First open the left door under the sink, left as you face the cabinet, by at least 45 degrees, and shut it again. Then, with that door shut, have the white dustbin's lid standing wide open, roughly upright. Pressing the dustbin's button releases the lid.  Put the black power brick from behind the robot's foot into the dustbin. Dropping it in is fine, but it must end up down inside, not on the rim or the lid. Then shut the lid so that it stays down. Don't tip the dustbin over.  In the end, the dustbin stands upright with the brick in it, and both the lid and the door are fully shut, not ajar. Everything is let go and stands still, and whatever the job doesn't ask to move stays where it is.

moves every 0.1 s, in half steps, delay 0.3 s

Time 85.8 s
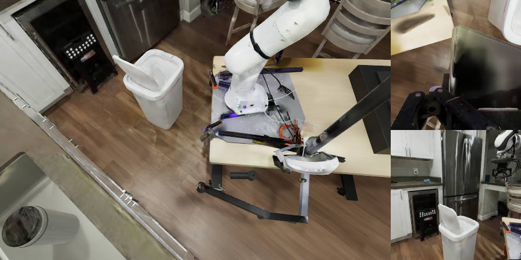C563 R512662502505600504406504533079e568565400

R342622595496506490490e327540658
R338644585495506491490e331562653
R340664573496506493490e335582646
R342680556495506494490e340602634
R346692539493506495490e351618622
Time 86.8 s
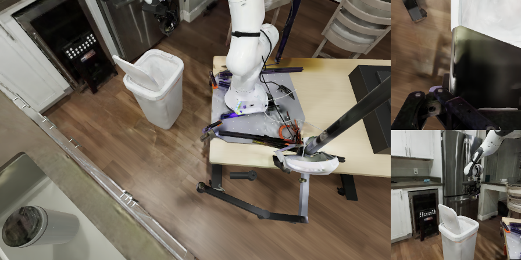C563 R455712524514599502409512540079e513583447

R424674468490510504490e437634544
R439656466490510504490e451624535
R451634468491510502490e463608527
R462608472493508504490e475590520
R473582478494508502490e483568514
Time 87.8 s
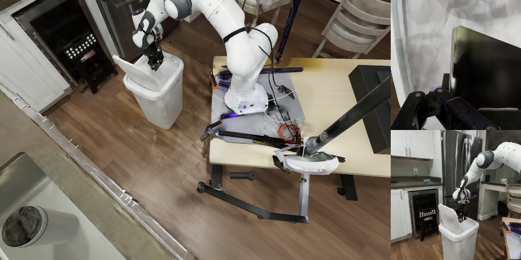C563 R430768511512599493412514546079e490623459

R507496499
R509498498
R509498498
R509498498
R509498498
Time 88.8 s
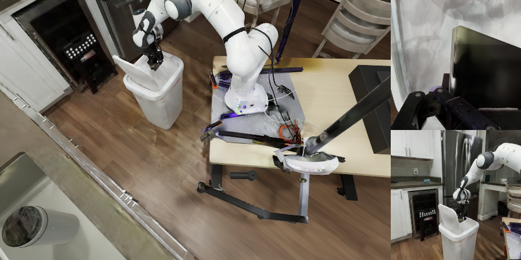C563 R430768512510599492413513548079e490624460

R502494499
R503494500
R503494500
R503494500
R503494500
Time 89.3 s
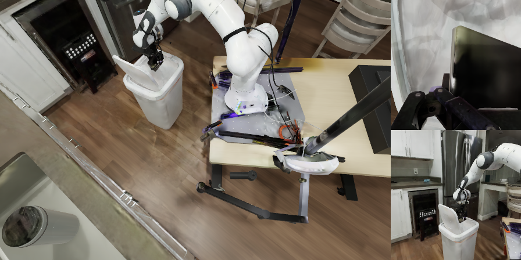C563 R430768512510599491413513547079e490624460

R503496500
hold
hold
hold
hold
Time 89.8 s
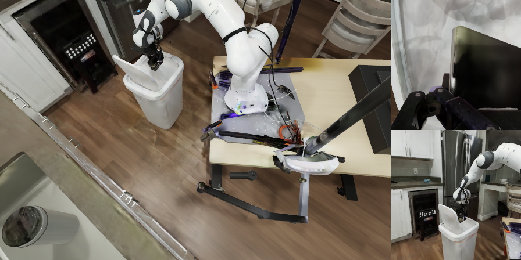C563 R430768512510599491413513547079e491624460

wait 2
R498500501500500500514
R498500501500500500510
R498500501500500500510
hold
R502506499
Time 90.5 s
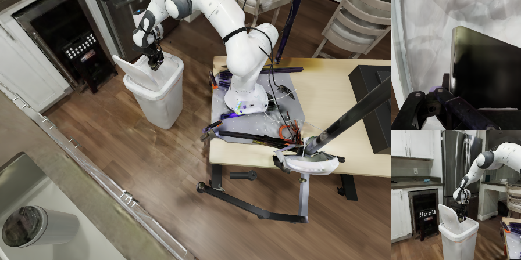C563 R430768511510599491413514547082e491624460

R503510497
R503510497
R502510499
R500508500
R498508501
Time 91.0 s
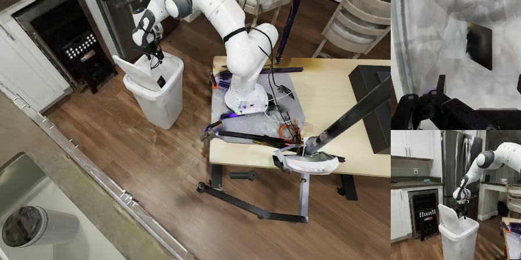C563 R430767512510599491413514547089e491623460

R497506503
R490474485500500500489
R482442468500500500489
R474400446500500500478
R473366426502500499486
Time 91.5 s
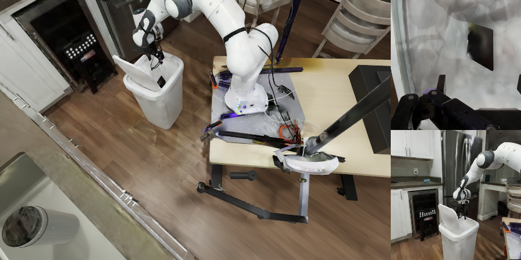C563 R431767511511599491413514547088e491622460

R475344413500502497474
R491378431500504497484
R496380429500504497486
R499382429500506497480
R494370420500506497486
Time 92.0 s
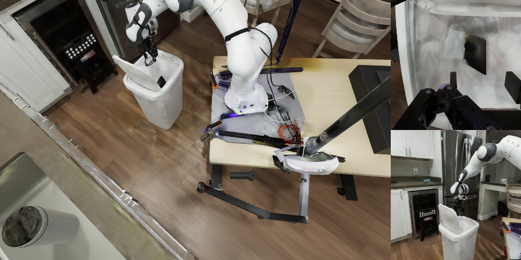C563 R424751503510599491412513545059e492612454

R488356413502506499475
R486346408502506499485
R485350404502506499473
R483356401502506499483
R481388402502506499480
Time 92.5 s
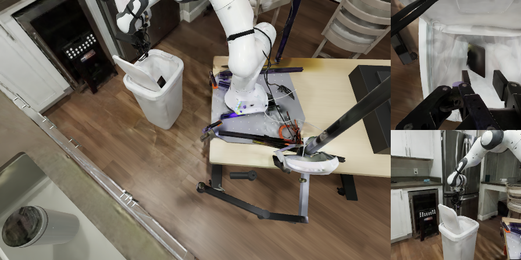C563 R419730491510599491412513545030e496597446

R480416406502506499486
R478440411502506499495
R485462434500506497500
R480474435500506497500
R474482430502506499500
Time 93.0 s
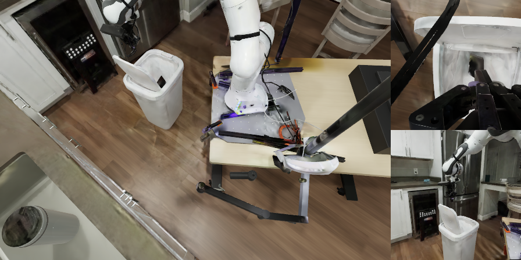C563 R413707475510599491411513545001e501585436

R464482420502506499499
R468482433502506499499
R464490431502506499499
R461498431502506499499
R457506426502506499499
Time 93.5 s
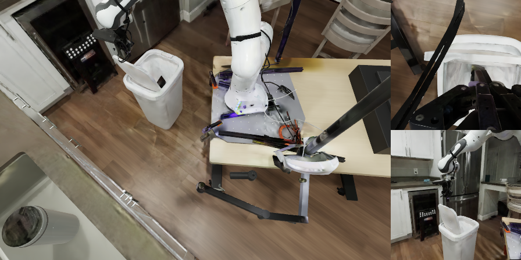C563 R408704461511599490412514544001e501584431

R463538445502506499499
R472566468502506499499
R478578490503506500499
R482588510503506503499
R485588519503506503499
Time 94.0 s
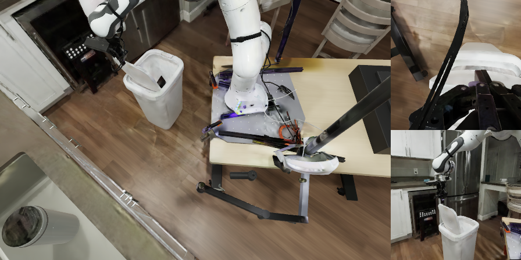C563 R403706448512599490412515544001e499585428

R495566534505506503499
R501542547505504503499
R507514560504504505499
R514496568504502505499
R523482578504500505499
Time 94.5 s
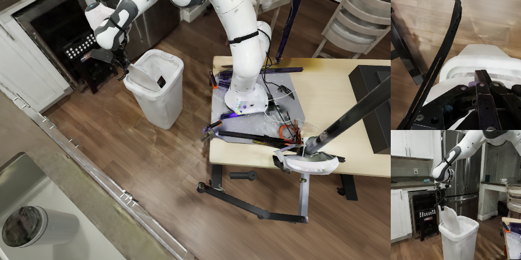C563 R404721449513599489413516546001e493591430

R530474583504500505499
R524474561
R534474566
R540476571
R544478578
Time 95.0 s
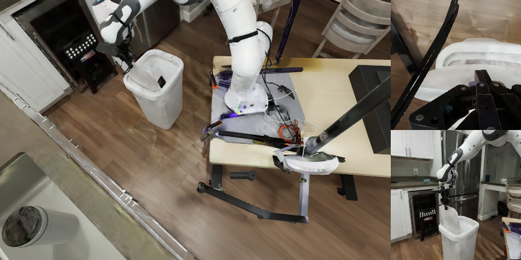C563 R408721461512599489413516547001e494591434

R549484587
R552490590
R553494592
R550502591
R549508590
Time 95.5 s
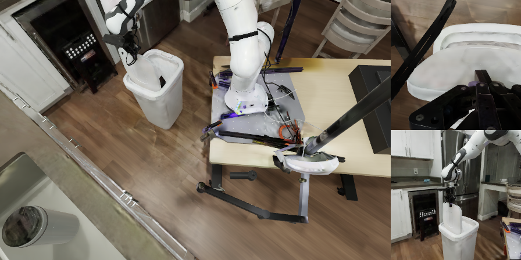C563 R414719474511599490413515547001e498590438

R545514588
R539528588
R536538588
R531548590
R525558590
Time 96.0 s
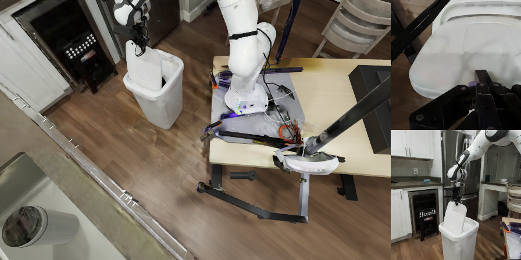C563 R423720490511599489413515547001e500590443

R521564588
R518568585
R513574582
R510580579
R508580576
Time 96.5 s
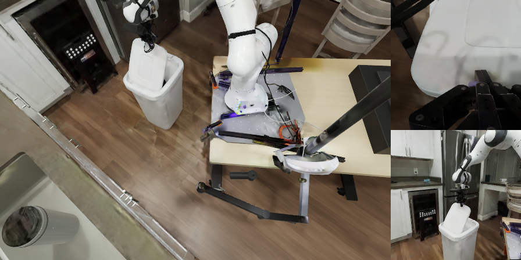C563 R432728504512599489413516547001e501595450

R505584573
R502588570505498503499
R497574558505498503499
R496578554505498503499
R496582554
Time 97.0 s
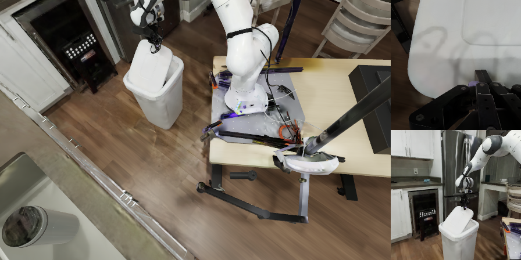C563 R437741515512599489413516547001e499604457

R493564546
R493572546
R491576545
R489566539505500503499
R487566537505500503499
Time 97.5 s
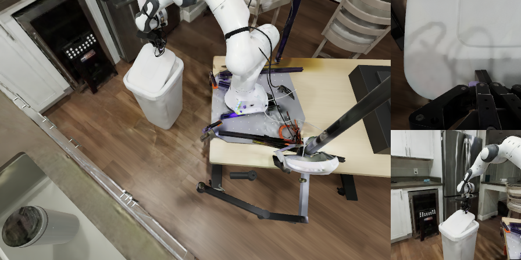C563 R440753521512599488413516547001e497614462

R486560536505500503499
R484554533505498503499
R485540529507498502499
R484536524507498502499
R484532522507498502499
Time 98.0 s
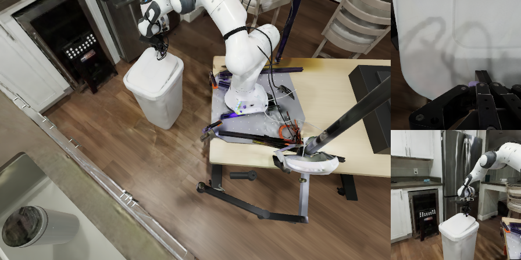C563 R441764525512599488413516547001e496623466

R486530520505498503499
R487530519505498503499
R489530518505500503499
R489530518507500502499
R489532518507500502499
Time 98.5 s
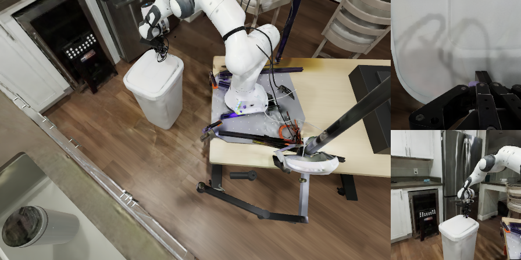C563 R440769526512599488413516547001e495628467

R489532515505500503499
R491532514505500503499
R491530514505500503499
R491528514505500503499
R491526514505500503499
